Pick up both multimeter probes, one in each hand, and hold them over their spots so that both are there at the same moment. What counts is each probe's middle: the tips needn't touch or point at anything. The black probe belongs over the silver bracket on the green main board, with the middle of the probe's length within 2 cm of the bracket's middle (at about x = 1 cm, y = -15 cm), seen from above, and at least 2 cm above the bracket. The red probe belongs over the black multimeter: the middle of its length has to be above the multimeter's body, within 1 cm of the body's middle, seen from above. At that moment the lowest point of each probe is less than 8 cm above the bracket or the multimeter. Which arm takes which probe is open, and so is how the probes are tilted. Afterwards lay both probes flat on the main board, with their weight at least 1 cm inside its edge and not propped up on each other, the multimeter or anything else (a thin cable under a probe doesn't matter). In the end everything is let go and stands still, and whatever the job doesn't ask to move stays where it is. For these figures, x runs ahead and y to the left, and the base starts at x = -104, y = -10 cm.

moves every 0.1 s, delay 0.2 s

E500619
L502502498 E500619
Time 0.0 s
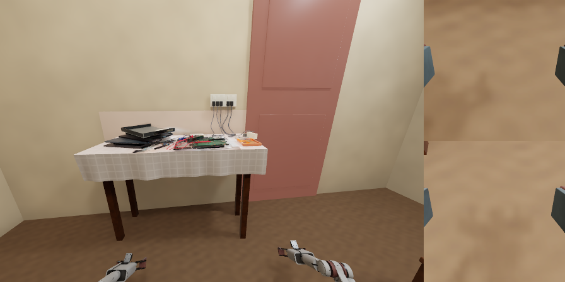C516 R604705405502568574600498499078e607660258 L400707392499564577600499502079e396663242 E500517

R498499501 L502502498 E500577
E500521
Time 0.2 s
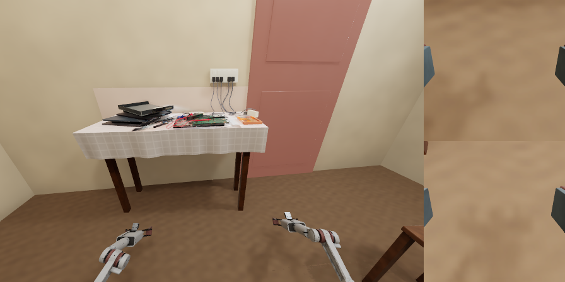C530 R604701402502568574600498499078e607657255 L400704389499564577600499502079e397660240 E500527

hold
hold
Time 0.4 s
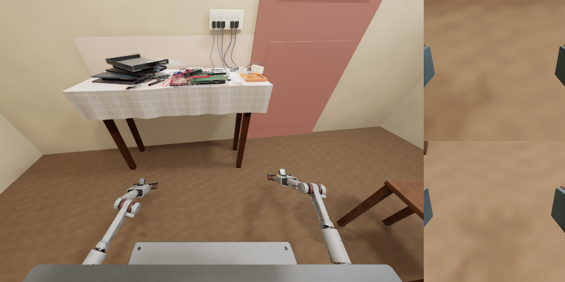C540 R604699401502568574600498499078e607655254 L400702388499564577600499502079e397658238 E500539

R499491492499496500500 L501491492499504501500
R499483483499492499500 L501482484499508501500
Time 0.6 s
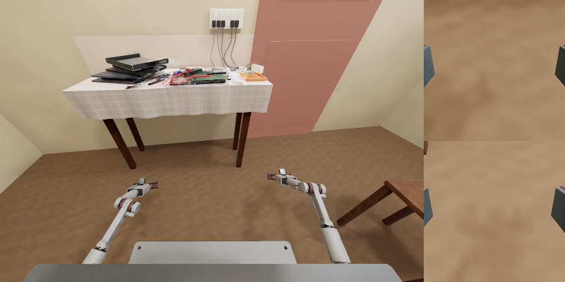C540 R604699401502568574600498499078e608655254 L400702388499564577600499502079e396657238 E500539

R499469474499488498500 L502469475499512502500
R497460467498485497500 L503460468498516503500
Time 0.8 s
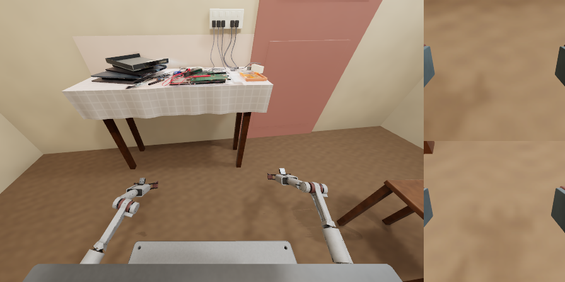C540 R603697400500568573600498501078e609655254 L401701387501565576600498500079e395657237 E500539

R495454470498484497500 L506454470498517503500
R493453472498483497500 L507452472497517504500
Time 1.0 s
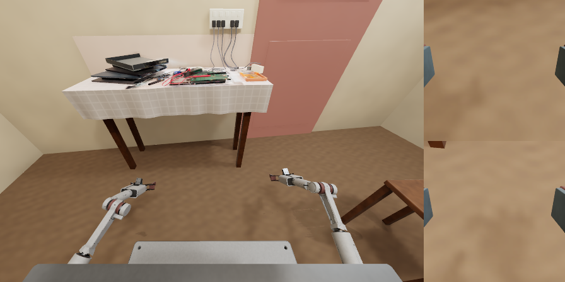C540 R602689392493569572599497513078e616654250 L401692380509566575599500488079e382655234 E500539

R491451475498484497500 L508453472497517503500
R496471488499492498500 L505470489499509502500
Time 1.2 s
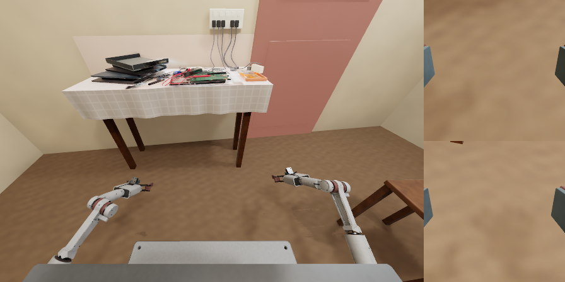C540 R600680385485571569597496526078e624652248 L403683374517568572597501476079e368650234 E500539

R494469490500491499500e514483505 L497475470495514505500e354284595
R487457483498487499500e518480513 L491467459492517507500e407284582
